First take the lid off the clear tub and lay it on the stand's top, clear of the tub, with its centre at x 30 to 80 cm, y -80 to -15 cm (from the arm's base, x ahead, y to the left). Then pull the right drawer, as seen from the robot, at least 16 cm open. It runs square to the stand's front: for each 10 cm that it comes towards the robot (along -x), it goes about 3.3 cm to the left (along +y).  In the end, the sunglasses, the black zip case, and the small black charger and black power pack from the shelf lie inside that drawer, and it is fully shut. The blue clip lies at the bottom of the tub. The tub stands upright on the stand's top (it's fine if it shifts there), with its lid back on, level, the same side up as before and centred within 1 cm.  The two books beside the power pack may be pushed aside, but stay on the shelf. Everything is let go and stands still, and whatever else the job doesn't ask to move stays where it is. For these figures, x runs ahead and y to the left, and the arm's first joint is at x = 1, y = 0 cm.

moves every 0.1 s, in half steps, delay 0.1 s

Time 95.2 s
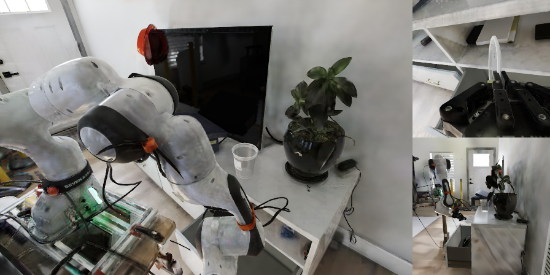C531 R512685381520548585586532461007e462540339

R529528503484496465494
R529528503486496471494
R532528500487498473494
R534530499487498473494
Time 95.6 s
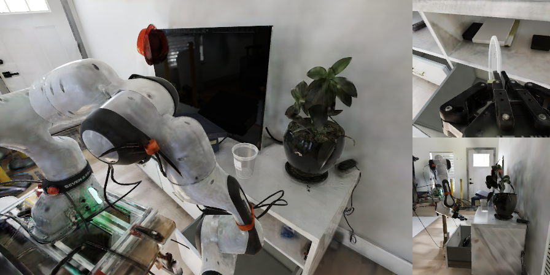C531 R513687383524549584593512466007e462541339

R535530497488500475494
R533526496492504484494
R530524495494506491494
R529520493496508495494
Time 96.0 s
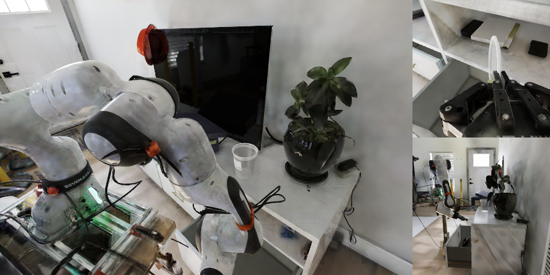C531 R514688383525550583595502469007e463542339

R529518491497508497494
R527518492497510497494
R525518492497510499494
R519518495497508499494
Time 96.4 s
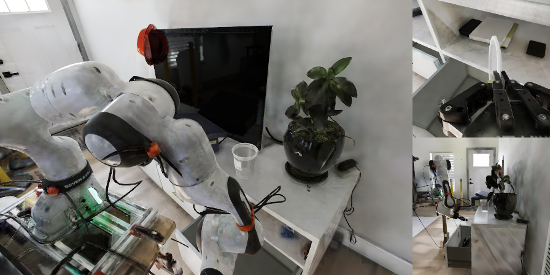C531 R516689383528550582595501468007e463543339

R514514497
R508508499
R504502500
hold
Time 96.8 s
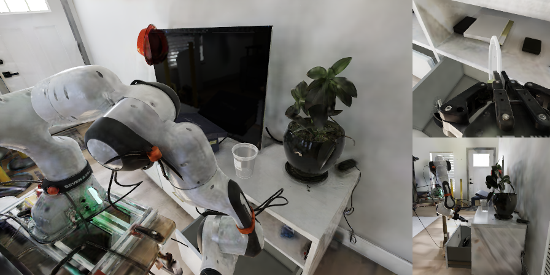C531 R518691382530550581594500465007e463544339

hold
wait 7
R515502511492498486494
R531508520485498472494
R545510527480498461494
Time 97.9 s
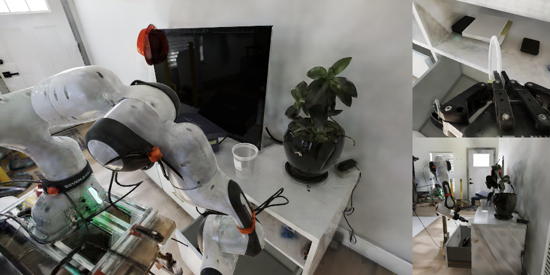C531 R520691383533551579594493466007e463545340

R547514533477496458494
R547516531476496456494
R548518528475498454494
R548520524475498452494
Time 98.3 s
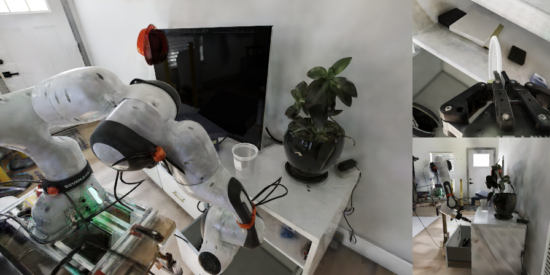C531 R527691388542552575591472469007e463545341

R549522521475500452494
R548524518473500453494
R545526517472502451494
R543528515472502451494
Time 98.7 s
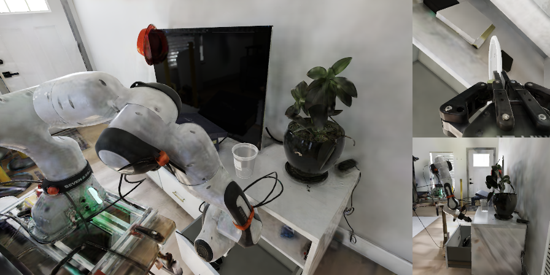C531 R533692392554549568581447475007e463548342

R541528516472504451494
R541526516472504451494e501552519
R541524516474506450494e501552525
R536522514472506451494
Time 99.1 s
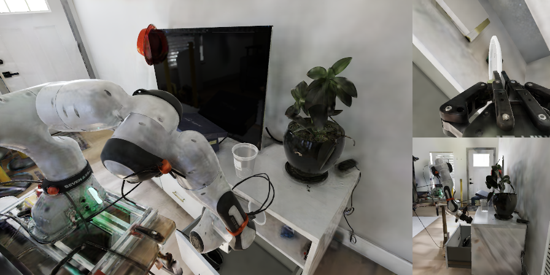C531 R537695395566545560566427483007e463553343

R530522512469506450494
R524520508469506450494
R520518503468506450494
R518518502468506450494e498552539
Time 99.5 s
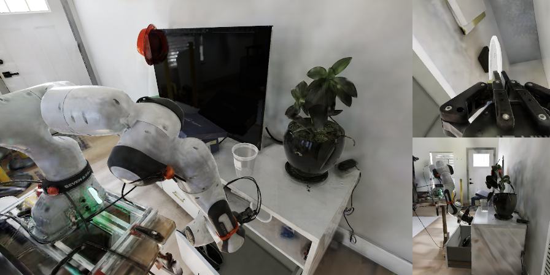C531 R540697399577537552547412493007e463559346

R519518503466506451494e499554548
R517518510465506454494
R518516519463506455494
R520514522459506456494
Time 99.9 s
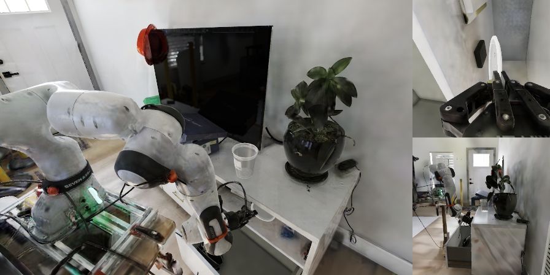C531 R541698400586528543527404508007e463565350

R518514525458508459494
R529514536456508466494
R541512548456508470494
R560506547469506480494
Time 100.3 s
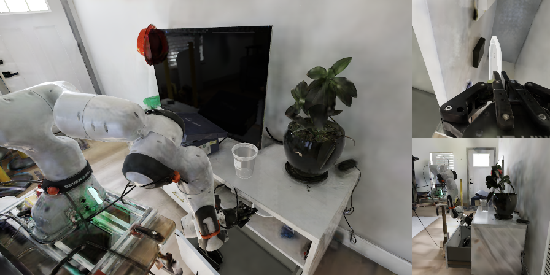C531 R543700405591521535512405528007e462571356

R569502537480502488494
R567502523488500496494
R552508505491500499494
R545510499494502500494e490524502
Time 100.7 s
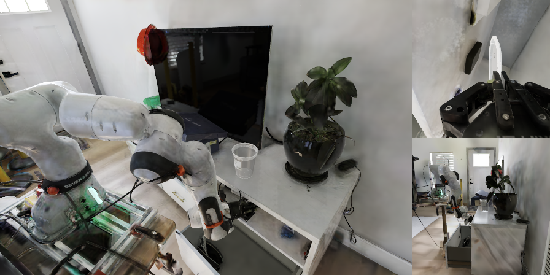C531 R552699412592521532508408537007e462573363

R537512501e488526498
R535512501496502501494
R532512498
R528510495
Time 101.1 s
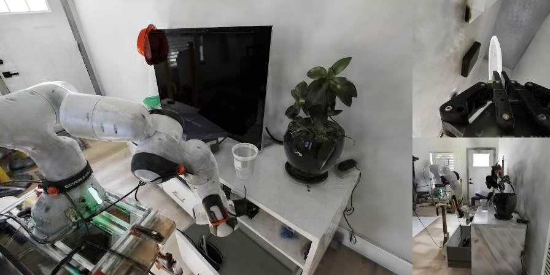C531 R555699414592522532509408538007e462574364

R528510495
R525510497496500500494
R525510499
R520510501e491522499
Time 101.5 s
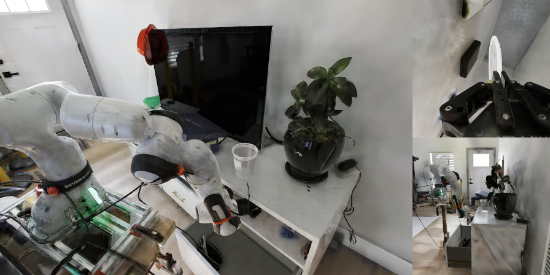C531 R559699414592523531510408538007e462575364

R515510500e490522497
R510510498
R506510493
R505510490
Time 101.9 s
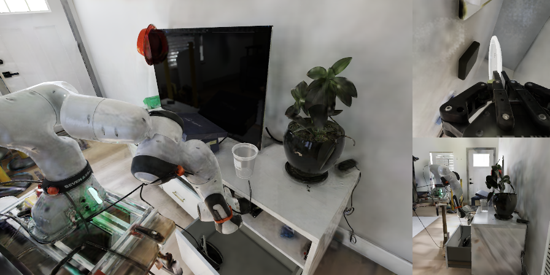C531 R560699415592524531511408539007e461576365

R506510489
R505508491
R504504494
hold
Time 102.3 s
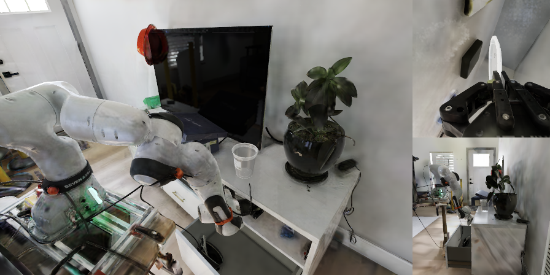C531 R561700414592523530510409540007e461578364

hold
R500498504
R500498504
R499498503
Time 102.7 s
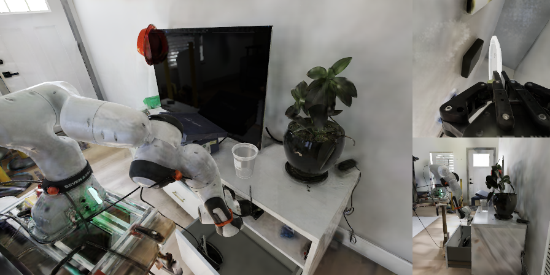C531 R561701414592523531510409540007e460579364

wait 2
R501510504498500507494
R502520506496500512494
R501522502497500514494
R499520498496500512494
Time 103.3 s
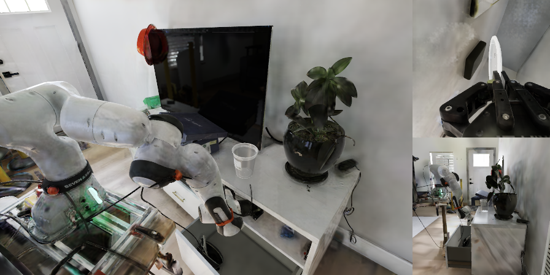C531 R560702414591527531513410541007e460578364

R483514490502500510494
R466510485508500510494
R444508477520500512494
R420506471528498517494
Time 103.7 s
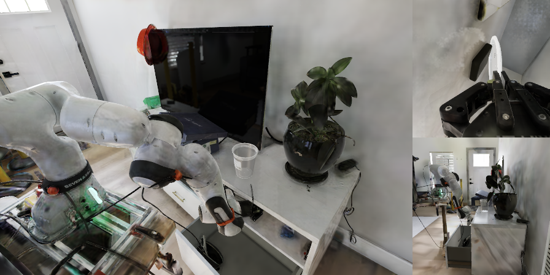C531 R558705413589531532517410540007e460578362

R407498466533498517494
R399492462534498517494
R392490461529498514494
R388490462525498514494e516442464
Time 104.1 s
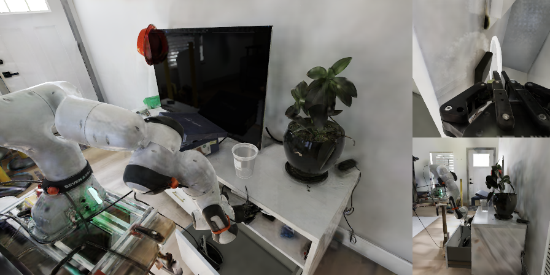C531 R549707410587532537521407529007e460576357

R409490471517498510494e518446484
R416490477513498510494
R424488483508498510494
R429488483507498508494
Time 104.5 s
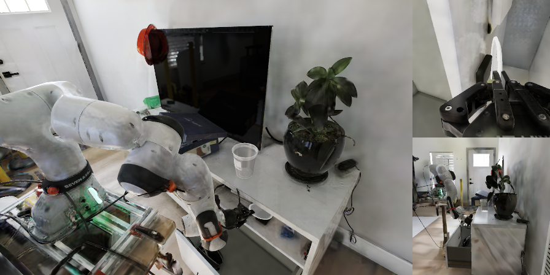C531 R539707407586531539524406523007e461573352

R442490484507500506494
R447492480507500506494e514466507
R451492480504502505494e513468510
R453494480504502505494
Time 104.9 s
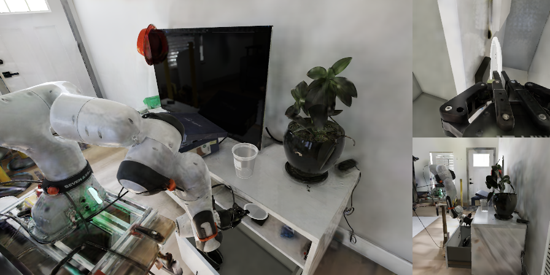C531 R533706407586531541524406522007e461571351

R457494483504502505494
R459496484502502506494
R459496484502502506494
R458496482502502506494
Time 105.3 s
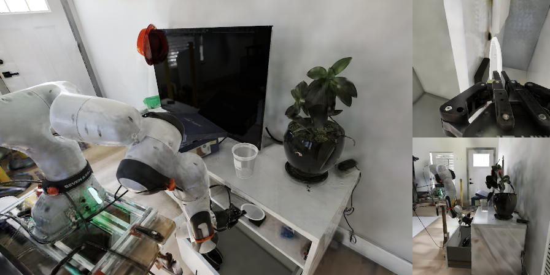C531 R529706406586531541524405522007e462570351

R465496482502502506494
R471496481502502506494e513474516
R476496482500502506494e511474517
R480496482500502506494
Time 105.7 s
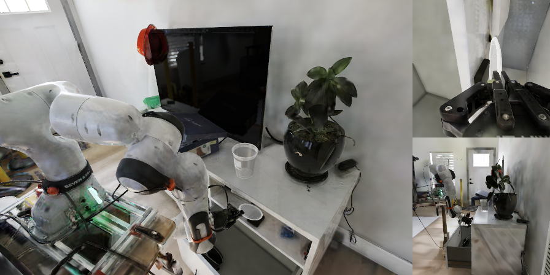C531 R527706406586531541524405521007e462570351

R483496483502502506494
R483498483502504506494
R485498484502504506494
R491498488
